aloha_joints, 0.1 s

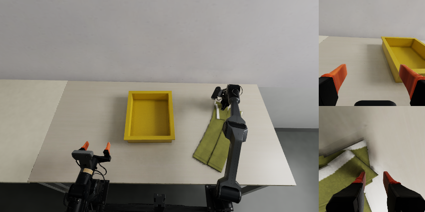R joints -20 154 -141 -7 66 -69, 579 -424 30, 31 -15 -94, 84 -43 34, 35. L joints -3 -1 1 -1 19 -5, 178 298 173, 97 -3 -23, -2 -100 7, 100. Camera -138 0 996, 56 1 -83, 5 -100 2
[-0.049, -0.014, 0.019, -0.011, 0.332, -0.082, 1.00, -0.342, 2.694, -2.467, -0.131, 1.152, -1.196, 0.35]

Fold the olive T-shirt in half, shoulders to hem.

[-0.049, -0.014, 0.019, -0.011, 0.332, -0.082, 1.00, -0.339, 2.718, -2.469, -0.146, 1.170, -1.183, 0.36]
